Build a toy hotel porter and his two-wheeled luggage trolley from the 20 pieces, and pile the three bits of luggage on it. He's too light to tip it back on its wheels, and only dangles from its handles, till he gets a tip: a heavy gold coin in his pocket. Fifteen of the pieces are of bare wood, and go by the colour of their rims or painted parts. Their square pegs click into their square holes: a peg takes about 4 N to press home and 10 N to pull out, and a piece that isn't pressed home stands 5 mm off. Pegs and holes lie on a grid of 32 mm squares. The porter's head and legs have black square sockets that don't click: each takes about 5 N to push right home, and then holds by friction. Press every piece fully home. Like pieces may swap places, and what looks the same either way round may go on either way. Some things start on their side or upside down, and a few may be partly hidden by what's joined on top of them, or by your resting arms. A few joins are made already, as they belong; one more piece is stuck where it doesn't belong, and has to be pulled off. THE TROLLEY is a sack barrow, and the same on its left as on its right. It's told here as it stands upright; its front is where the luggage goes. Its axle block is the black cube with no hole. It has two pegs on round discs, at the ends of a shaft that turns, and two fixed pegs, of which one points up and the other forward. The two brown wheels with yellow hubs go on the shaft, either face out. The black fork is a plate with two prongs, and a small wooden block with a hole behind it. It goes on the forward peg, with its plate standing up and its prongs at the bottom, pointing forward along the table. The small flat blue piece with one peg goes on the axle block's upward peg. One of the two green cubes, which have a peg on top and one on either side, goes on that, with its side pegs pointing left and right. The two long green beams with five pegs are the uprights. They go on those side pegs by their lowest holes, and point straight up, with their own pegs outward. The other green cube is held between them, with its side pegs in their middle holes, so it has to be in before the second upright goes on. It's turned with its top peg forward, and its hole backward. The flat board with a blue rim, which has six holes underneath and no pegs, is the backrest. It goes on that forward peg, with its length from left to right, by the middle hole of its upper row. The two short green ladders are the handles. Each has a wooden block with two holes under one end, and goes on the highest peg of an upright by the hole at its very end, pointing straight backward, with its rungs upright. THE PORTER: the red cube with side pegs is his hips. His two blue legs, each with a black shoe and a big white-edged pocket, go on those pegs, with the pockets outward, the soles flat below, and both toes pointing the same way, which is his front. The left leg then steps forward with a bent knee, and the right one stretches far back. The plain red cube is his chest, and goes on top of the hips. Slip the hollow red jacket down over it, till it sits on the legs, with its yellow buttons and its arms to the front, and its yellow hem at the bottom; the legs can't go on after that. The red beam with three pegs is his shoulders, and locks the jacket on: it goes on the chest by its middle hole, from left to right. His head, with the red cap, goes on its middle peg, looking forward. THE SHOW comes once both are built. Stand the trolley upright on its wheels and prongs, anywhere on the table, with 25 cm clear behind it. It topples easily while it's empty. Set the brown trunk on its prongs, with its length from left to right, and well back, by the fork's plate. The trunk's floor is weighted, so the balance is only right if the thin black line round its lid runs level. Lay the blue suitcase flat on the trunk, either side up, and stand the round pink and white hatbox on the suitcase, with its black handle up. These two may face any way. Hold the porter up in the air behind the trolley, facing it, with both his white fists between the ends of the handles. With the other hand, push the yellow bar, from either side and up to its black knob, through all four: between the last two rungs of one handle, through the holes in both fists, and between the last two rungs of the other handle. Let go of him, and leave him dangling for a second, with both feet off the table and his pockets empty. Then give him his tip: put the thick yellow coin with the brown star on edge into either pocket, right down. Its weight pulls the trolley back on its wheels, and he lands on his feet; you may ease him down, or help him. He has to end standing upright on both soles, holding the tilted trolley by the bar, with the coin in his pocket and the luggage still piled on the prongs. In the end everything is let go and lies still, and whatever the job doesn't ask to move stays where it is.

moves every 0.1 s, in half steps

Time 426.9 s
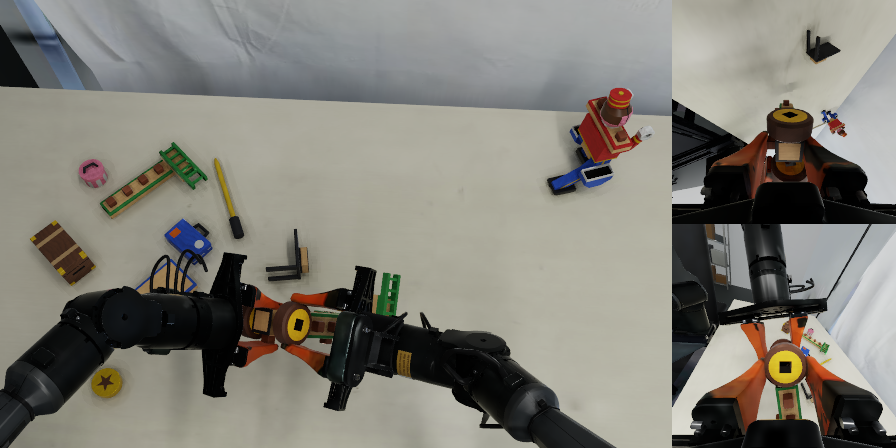C562 R487690316411532533521464591051 L478697318564574520517461591043

R504502494
R502500494
R502498496
R500496498
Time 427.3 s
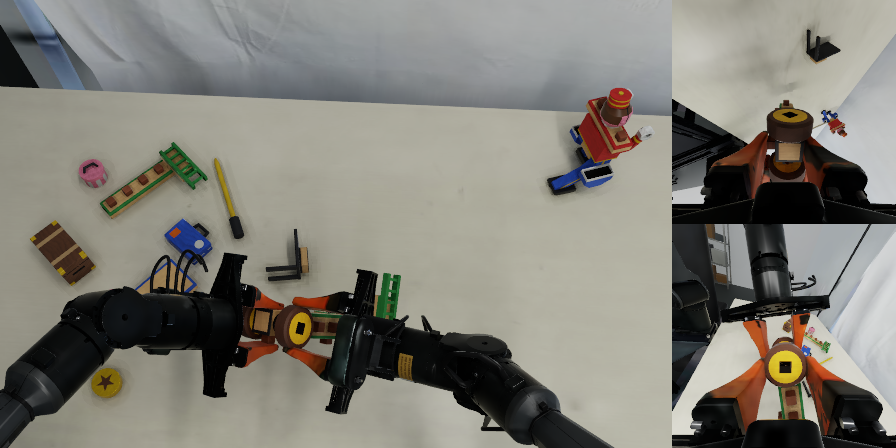C562 R487691315411532533521465591051 L478697318564574520517461590043

R500496500
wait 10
R498498502
R496500502
R492502502
R490502503
R490502503
